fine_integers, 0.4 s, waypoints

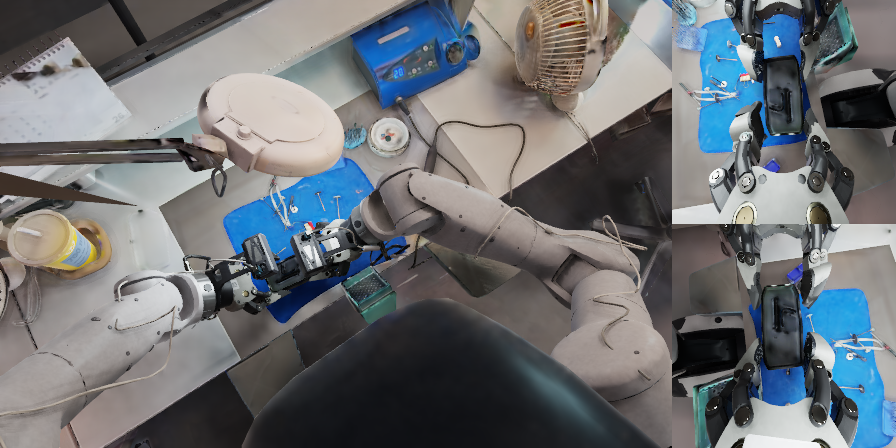R 365 -48 76, 12 76 -64, 99 -15 0, 56. L 371 12 78, -11 -76 -64, -99 15 0, 54. Camera 189 -2 935, 24 -15 -96, -53 -85 0
36469,-4758,7618,-18494,-15874,-8594,5550,37054,1223,7827,15537,-18015,7281,5377

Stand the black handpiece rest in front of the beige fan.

36469,-4758,7618,-18455,-15872,-8586,1440,37165,1299,7863,15515,-18036,7300,9294
